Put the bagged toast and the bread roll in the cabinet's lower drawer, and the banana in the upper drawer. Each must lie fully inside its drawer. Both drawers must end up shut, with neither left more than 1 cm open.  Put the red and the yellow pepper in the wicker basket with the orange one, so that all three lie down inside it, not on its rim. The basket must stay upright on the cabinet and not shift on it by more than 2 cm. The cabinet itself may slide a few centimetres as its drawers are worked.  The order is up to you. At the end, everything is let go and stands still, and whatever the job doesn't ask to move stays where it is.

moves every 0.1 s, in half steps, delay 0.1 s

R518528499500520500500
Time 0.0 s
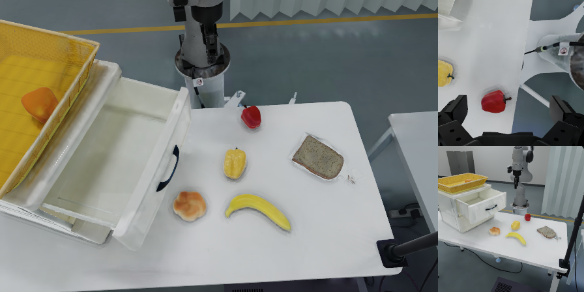C560 R485637401498600502482498598085e464555517

R538554496498540499500
R561590494498562499500
R574618493499576502500
R578636495499584502500
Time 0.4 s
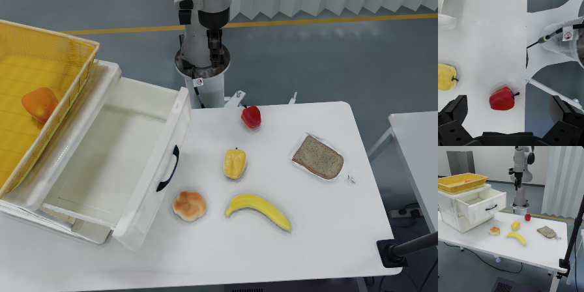C560 R492645401499600501505499600085e467554514

R577640492500588500500
R577638492500590500500
R575636491500592500500
R575636489501592498500
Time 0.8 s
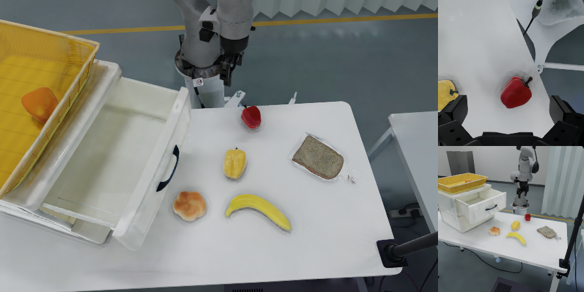C560 R504663400499600500547501588085e473550503

R578636488501592498500
R575632489501588496500
R575628489501586496500
R555594492504560495500
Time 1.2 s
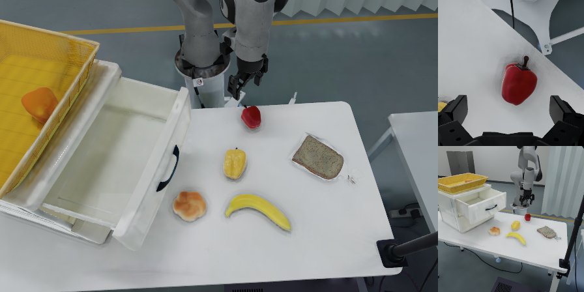C560 R515681399499600498581502559085e479548488

R533558492503536497500
R516528487503516497500
R506512485501508498500
R503506488
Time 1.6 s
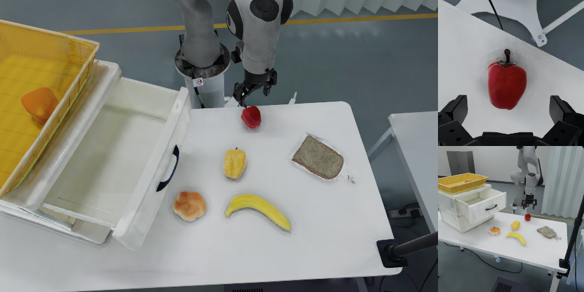C560 R519687399500600501588499547085e481547478

R503506493
R501508496
R503508499
R500506500
